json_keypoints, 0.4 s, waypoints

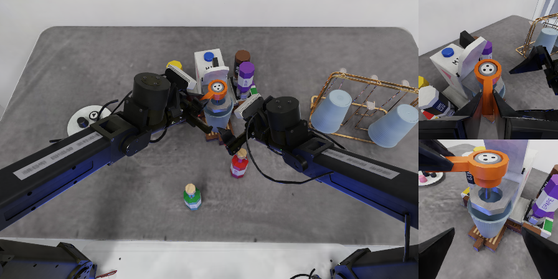R 365 -54 131, 62 58 -53, 68 -73 0, 94. L 372 26 202, 64 -58 -50, -67 -74 0, 14. Camera -1 -3 726, 46 2 -89, 2 -100 -1
{"right": {"points": [290.3, -123.2, 194.5, 326.3, -12.1, 131.4, 403.6, -95.1, 131.4]}, "left": {"points": [295.5, 96.3, 262.1, 361.0, 13.8, 202.1, 383.9, 39.1, 202.0]}}

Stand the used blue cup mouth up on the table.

{"right": {"points": [291.2, -123.0, 193.4, 328.1, -12.1, 130.3, 405.1, -96.0, 130.7]}, "left": {"points": [229.3, 96.0, 313.9, 299.7, 24.7, 247.2, 312.4, 40.2, 247.0]}}
